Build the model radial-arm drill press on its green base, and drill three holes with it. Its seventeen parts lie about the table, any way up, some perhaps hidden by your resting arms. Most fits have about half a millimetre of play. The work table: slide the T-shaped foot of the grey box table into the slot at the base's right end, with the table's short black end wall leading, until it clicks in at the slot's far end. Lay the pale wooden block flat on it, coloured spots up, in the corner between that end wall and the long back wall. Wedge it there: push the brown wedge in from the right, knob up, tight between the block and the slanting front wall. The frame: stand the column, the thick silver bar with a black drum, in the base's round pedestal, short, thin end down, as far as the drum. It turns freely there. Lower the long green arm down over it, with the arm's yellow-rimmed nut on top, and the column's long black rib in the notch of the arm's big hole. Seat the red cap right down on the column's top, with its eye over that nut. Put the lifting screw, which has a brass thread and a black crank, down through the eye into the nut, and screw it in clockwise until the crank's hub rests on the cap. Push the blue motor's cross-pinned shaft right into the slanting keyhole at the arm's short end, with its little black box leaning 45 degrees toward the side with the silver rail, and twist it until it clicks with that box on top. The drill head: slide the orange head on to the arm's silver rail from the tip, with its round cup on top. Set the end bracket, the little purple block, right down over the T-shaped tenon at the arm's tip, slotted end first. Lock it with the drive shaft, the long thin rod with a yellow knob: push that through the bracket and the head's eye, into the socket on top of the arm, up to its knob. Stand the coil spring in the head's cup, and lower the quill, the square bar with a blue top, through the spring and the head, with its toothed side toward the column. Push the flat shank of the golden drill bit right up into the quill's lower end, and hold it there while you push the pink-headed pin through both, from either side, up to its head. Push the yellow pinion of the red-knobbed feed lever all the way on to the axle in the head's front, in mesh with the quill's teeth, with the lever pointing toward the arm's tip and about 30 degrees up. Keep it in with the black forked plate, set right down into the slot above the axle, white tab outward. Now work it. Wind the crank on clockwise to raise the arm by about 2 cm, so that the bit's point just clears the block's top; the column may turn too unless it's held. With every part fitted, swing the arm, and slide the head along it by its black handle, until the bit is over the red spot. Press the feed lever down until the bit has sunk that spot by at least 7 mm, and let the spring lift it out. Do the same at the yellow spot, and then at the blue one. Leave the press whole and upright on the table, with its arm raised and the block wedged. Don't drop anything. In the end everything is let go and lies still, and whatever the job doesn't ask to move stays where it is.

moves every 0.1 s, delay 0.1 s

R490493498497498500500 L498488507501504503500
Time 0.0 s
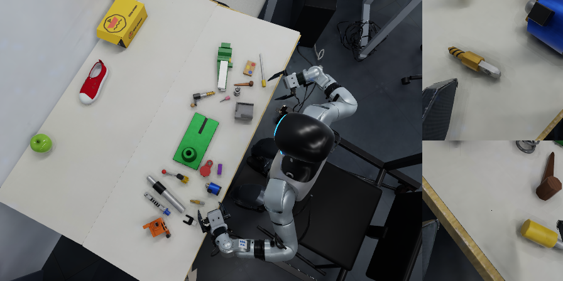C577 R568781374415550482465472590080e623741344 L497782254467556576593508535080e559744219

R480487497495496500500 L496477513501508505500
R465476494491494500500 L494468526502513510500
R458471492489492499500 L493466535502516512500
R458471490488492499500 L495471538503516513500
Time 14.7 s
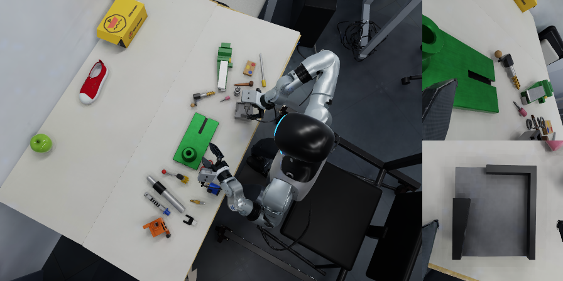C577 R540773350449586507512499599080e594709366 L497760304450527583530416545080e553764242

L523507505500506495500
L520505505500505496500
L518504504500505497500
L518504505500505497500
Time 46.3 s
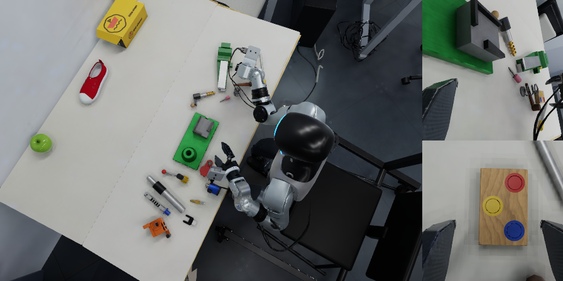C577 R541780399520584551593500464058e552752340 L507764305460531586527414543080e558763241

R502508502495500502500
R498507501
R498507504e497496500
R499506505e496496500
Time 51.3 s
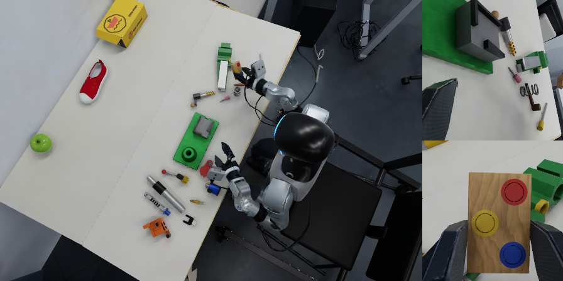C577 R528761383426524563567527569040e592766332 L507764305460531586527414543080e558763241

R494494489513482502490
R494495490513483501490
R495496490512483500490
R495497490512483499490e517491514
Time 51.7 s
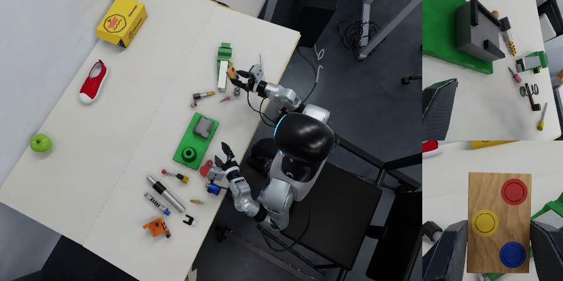C577 R524760378412515545547516586040e599764335 L507764305460531586527414543080e558763241

R495497491512483498490
R495497491512483498490
R495498491511483498490
R495498491512483497490
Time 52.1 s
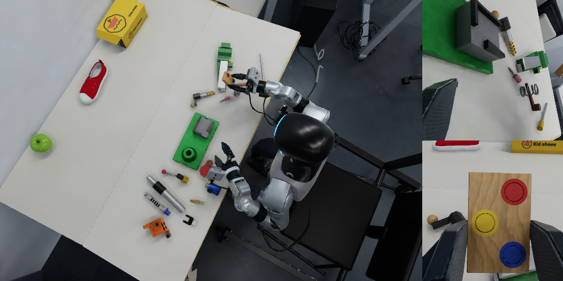C577 R520760372404513524525503597040e602760341 L507764305460531586527414543080e558763241

R494498491512483496490
R494499491511484495490
R494500491511484495490
R493500491511484494490
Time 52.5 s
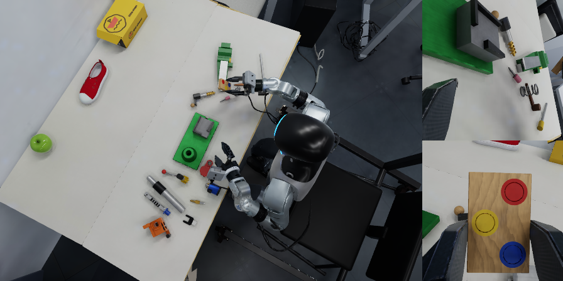C577 R516760367401517502500490599040e601757347 L507764305460531586527414543080e558763241

R493500491511484493490
R493501491510484492490
R493502491510485491490
R492503492510485491490
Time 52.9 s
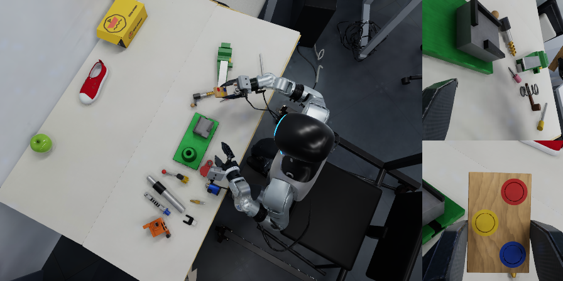C577 R513760360406527481475479594040e597753355 L507764305460531586527414543080e558763241

R491504491509485490490
R491505491509486489490
R491505491509486488490
R491506491509487487490
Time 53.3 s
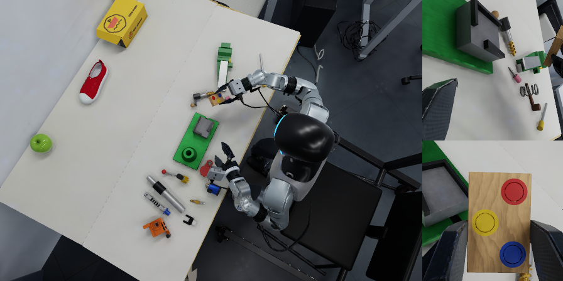C577 R508761354416541464451473583040e589748361 L507764305460531586527414543080e558763241

R490506490508487487490
R490507490508488486490
R489508490508488485490
R489508490508489484490
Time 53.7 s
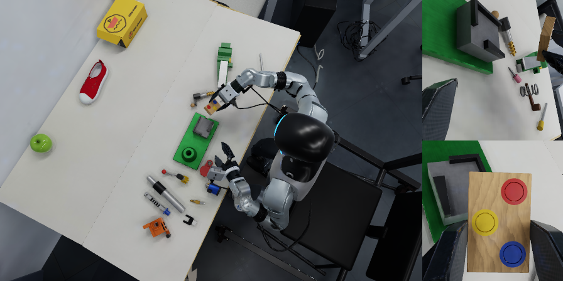C577 R504763347436561453429476566040e576741364 L507764305460531586527414543080e558763241

R488509489507489484490
R488510488507490484490
R487510488507491484490
R487509489506492485490
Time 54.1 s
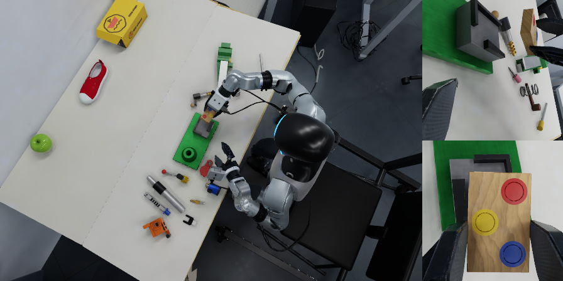C577 R500766341455575451416484552040e565737363 L507764305460531586527414543080e558763241

R490506494504495489490
R491505496502498492490
R491502496501499495490
R490500495500499497490
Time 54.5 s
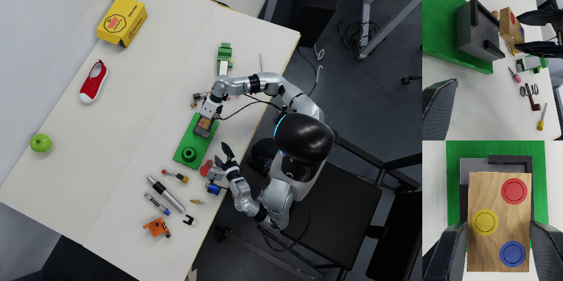C577 R498770337471583453411494545040e555734360 L507764305460531586527414543080e558763241

R491498497500499498490
R491497497500499498490
R491497496500499499490
R491497496499500499490
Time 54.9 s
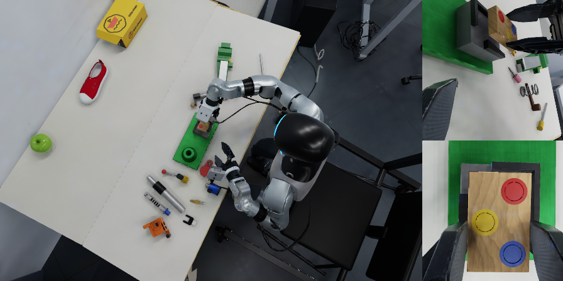C577 R496772336477586455409498542040e551732356 L507764305460531586527414543080e558763241

R491496496499500499490
R492494498
R494493500
R494492500498501503490
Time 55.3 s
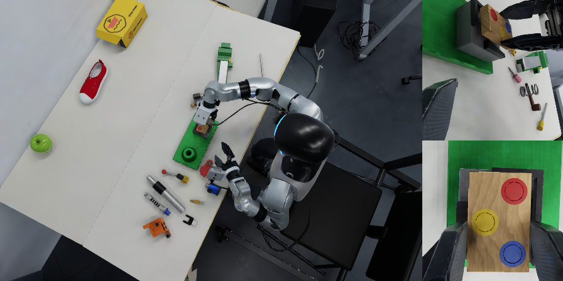C577 R496773335481587455409501541040e549732354 L507764305460531586527414543080e558763241

R494492500497501503490
R494492500497501503490
R494491499497502503490
R495492499498501503490
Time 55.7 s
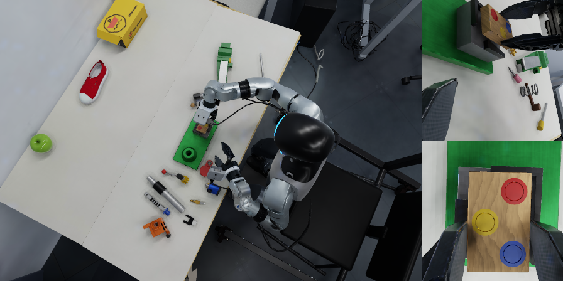C577 R495772335479587454409500542040e549732354 L507764305460531586527414543080e558763241

R497495499
R498497500
hold
hold
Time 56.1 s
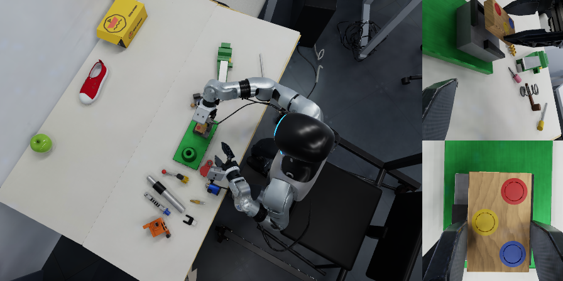C577 R494771335478586454409499542040e549732354 L507764305460531586527414543080e558763241

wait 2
R500501502500501499490
R501501503
R501504503
R502506501
R501506501
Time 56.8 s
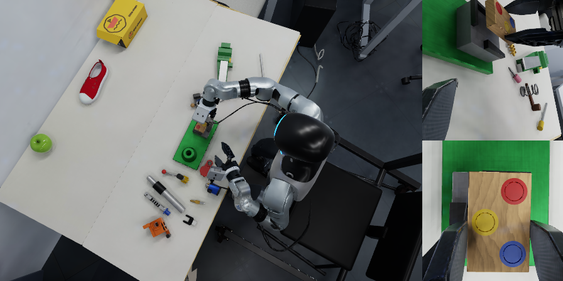C577 R494771336478586454409499542040e549732354 L507764305460531586527414543080e558763241

R501504500
R501503500
R501503500
R501502500
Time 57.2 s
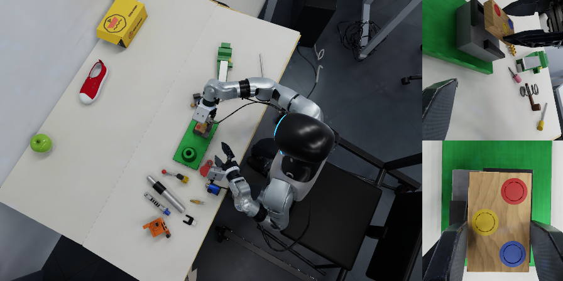C577 R495772336478586454410500543040e549732354 L507764305460531586527414543080e558763241

R501502500
R501502499
R501502499
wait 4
R500501501501501500490
hold
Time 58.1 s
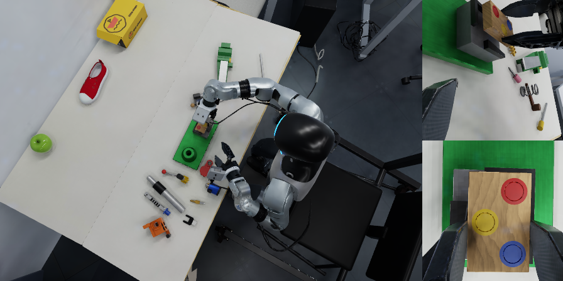C577 R495773336478586454410500543040e549732354 L507764305460531586527414543080e558763241

R500504501
R500505501
R500507500
R500508500
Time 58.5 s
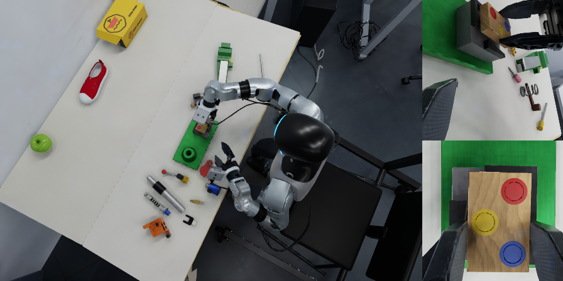C577 R495774336478586455410500543040e549733354 L507764305460531586527414543080e558763240

R500507500
R500506501
R501505502501500499490
R501506502
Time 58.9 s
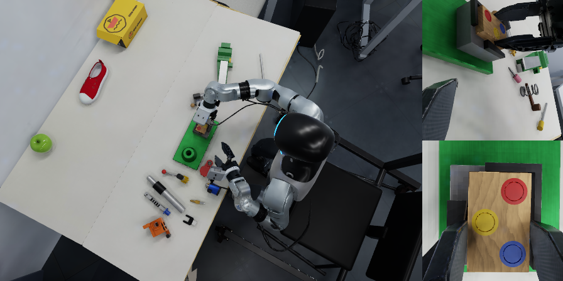C577 R495776335478586454410500543040e549734354 L507764305460531586527414543080e558763240

R500500500500500500490
hold
hold
hold
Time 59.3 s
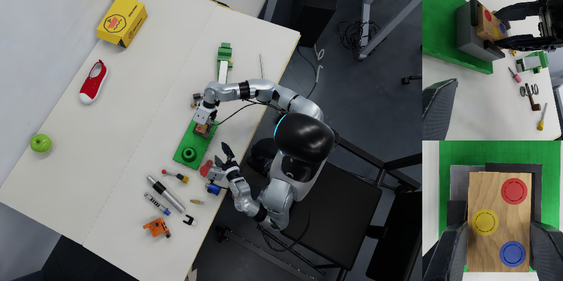C577 R495776335478586454410500543040e549734354 L507764305460531586527414543080e558763240

R497500499
R495500498
R495500499
R496501500
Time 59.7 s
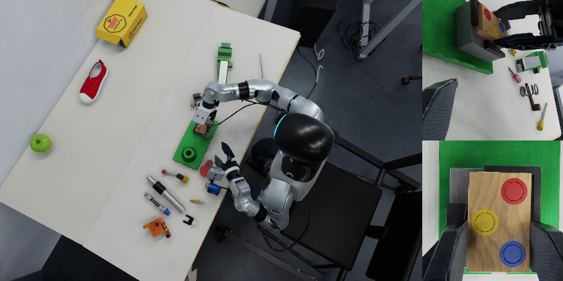C577 R494775335479586454410501543040e548733353 L507764305460531586527414543080e558763240

R497501499
R497501499
R497501499
R497501499
R497501499
R497501499
R498499500501500501525
R498498500500500501525
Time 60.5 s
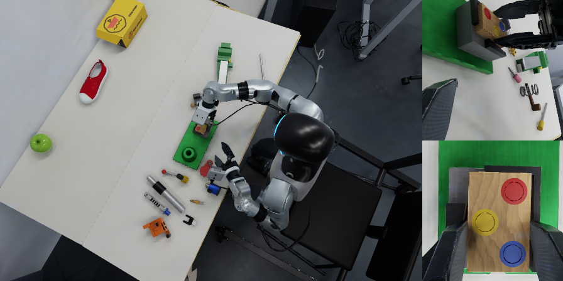C577 R494775335479586454410501543041e548733353 L507764305460531586527414543080e558763240

R498498500500500501522
R501498499500499499505
hold
hold
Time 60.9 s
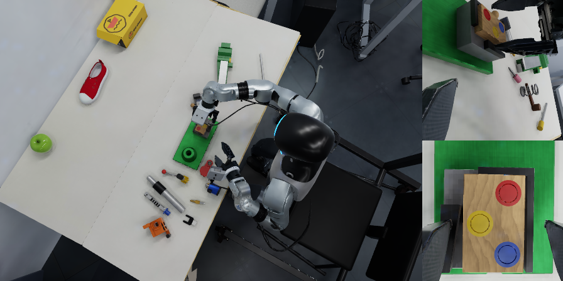C577 R494775335478586454410500543063e548733353 L507764305460531586527414543080e558763241

hold
hold
hold
hold
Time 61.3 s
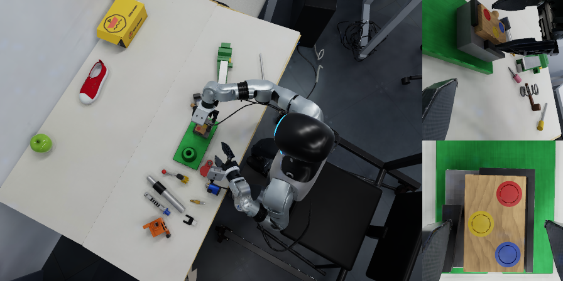C577 R494775335479586454410500543063e548732353 L507764305460531586527414543080e558763241

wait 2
R503489506
R507478513500501500500
R517479521499506501500
R525487522498511501500
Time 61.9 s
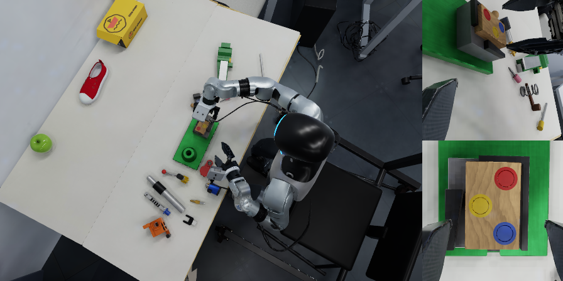C577 R496770340478587456411499545063e551731357 L507764305460531586527414543080e558763241

R528493521498513501500
R527496519499515502500
R528499521499516502500
R527500521499515502500e537500516
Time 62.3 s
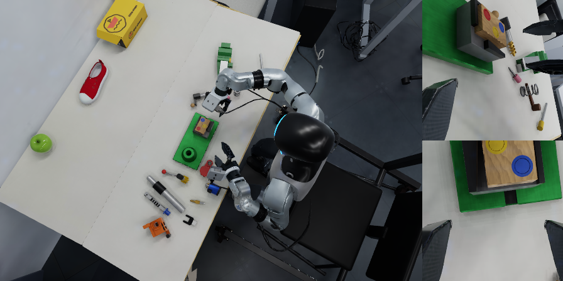C577 R508770349471587461420501560063e563732364 L507764305460531586527414543080e558763241

R526499522499515503500e537498513
R528501522498516502500
R527502521498515502500
R526499523499516503500
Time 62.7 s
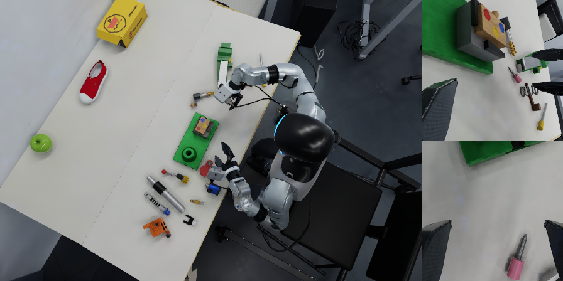C577 R518772357464587466433501574063e576733368 L507764305460531586527414543080e558763241

R526499525500516503500
R526499525500516503500
R525498526500516503500
R527498527500517503500
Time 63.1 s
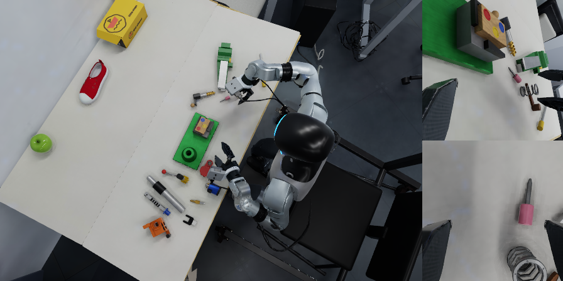C577 R529774364458586473448501585063e588733368 L507764305460531586527414543080e558763241

R526498527501516503500
R525498527501516503500
R524497528502515503500
R523498527502515503500
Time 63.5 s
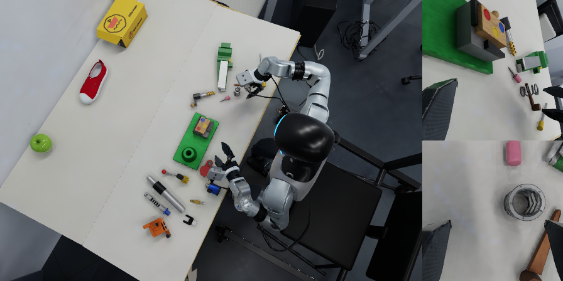C577 R540776372453586481465502594063e598732367 L507764305460531586527414543080e558763241

R515496521502510503500
R512496518502509503500
R513498516501508502500
R515500516501508501500
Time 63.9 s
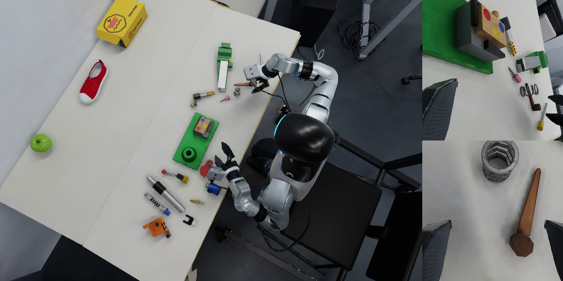C577 R545776378450585487476500597063e604731365 L507764305460531586527414543080e558763241

R512499514501507501500
R510499512501506500500
R509500510501505500500
R509500509501505500500
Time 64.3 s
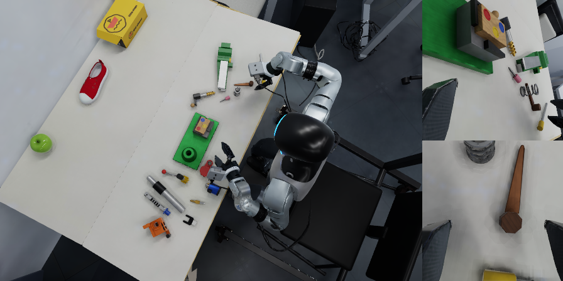C577 R548776381448585491483500598063e607731363 L507764305460531586527414543080e558763241

R510501509501505500500
R510500509501505500500
R509501508501504499500
R506500506
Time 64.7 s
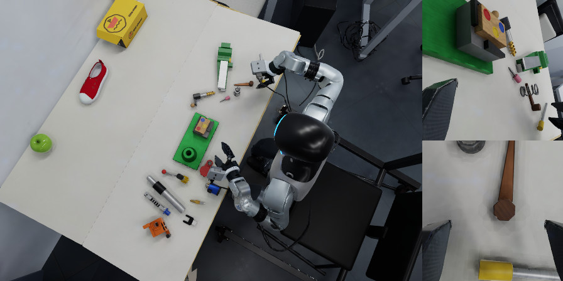C577 R550776383447585493487500599063e608732362 L507764305460531586527414543080e558763241

R505500505
R504500504
R504500504
R504500503
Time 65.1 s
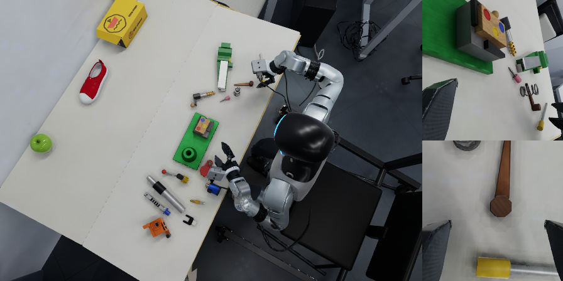C577 R550776383447585493488500599063e608732362 L507764305460531586527414543080e558763241

R504500503
R503500502
R502500501
hold
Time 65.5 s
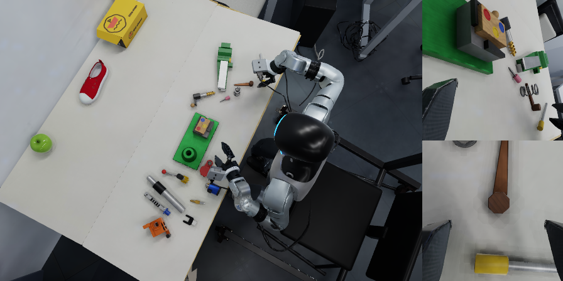C577 R551776384448585494489500599063e608731362 L507764305460531586527414543080e558763241

hold
hold
hold
R498503500500500500472
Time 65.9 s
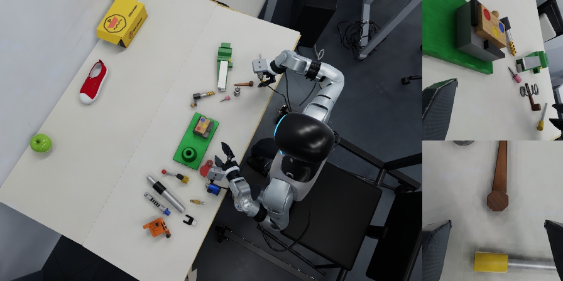C577 R551776384448585494489500599063e608731362 L507764305460531586527414543080e558763241

R497505500500500500472
R496508500500500500483
R498510500
R498511500
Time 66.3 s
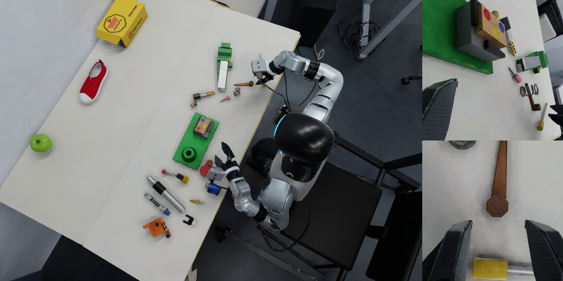C577 R550777384447585495488499599036e608732362 L507764305460531586527414543080e558763241

R498510500
R497510500
R497510500
R498509500
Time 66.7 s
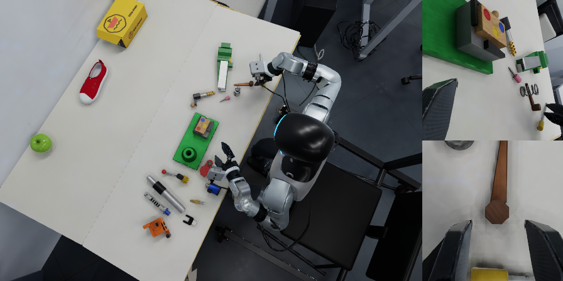C577 R549780384447585495488499599036e606734363 L507764305460531586527414543080e558763241

R498509500
R497509500
R496510500
R497509499
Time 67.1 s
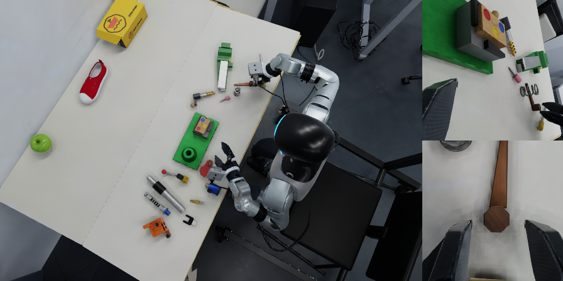C577 R547782384447585495489499599036e605735363 L507764305460531586527414543080e558763241

R497509499
R497509499
R496510499
R497509499
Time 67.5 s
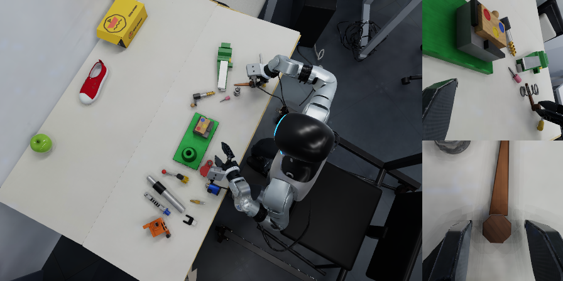C577 R546785384447585495489499599036e604737363 L507764305460531586527414543080e558763241

R498506499
R500504499
R500502499
R500502499
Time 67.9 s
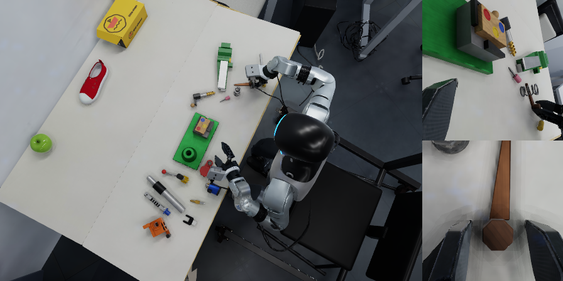C577 R546786384448585495489499599036e603738363 L507764305460531586527414543080e558763241

R500502499
R500502499
hold
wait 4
R499500500500500501464
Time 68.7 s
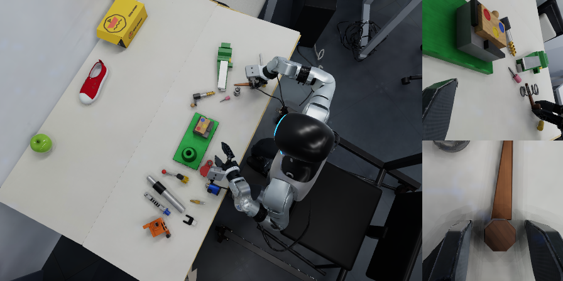C577 R546787383448585495489499599036e603738363 L507764305460531586527414543080e558763241

R499500500500500501464
R500500500500500500478
R501500501500500500483
R501500501500500500483
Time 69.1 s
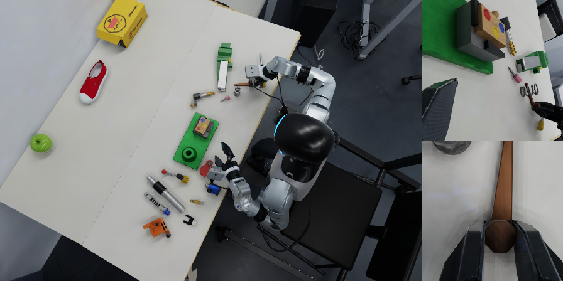C577 R545787383447585494488499599017e603738363 L507764305460531586527414543080e558763241

R500499501500500500483
R501500501
R501500500
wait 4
R498486500500499500490
R497473499500497500490
